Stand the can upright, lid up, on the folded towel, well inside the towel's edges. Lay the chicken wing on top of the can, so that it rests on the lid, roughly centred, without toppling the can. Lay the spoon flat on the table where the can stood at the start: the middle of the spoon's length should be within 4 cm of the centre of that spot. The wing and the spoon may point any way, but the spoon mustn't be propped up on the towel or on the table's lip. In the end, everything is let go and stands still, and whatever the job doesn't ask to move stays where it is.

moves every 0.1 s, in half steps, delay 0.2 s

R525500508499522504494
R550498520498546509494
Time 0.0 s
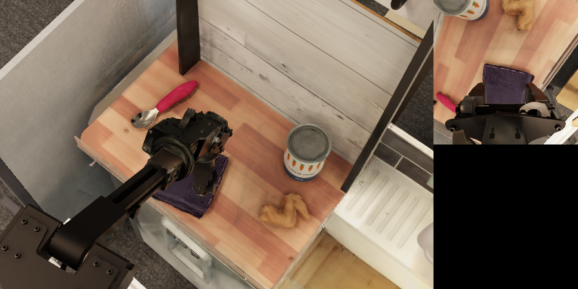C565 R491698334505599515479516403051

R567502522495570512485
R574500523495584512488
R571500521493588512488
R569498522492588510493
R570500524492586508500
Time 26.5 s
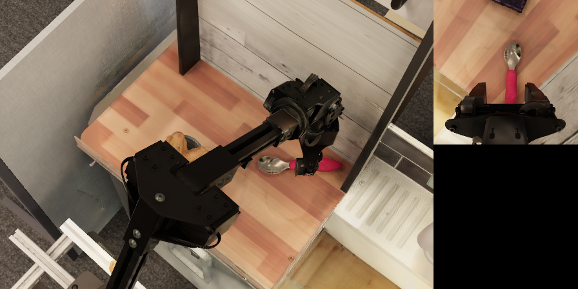C565 R524705342500600499498501600050

done
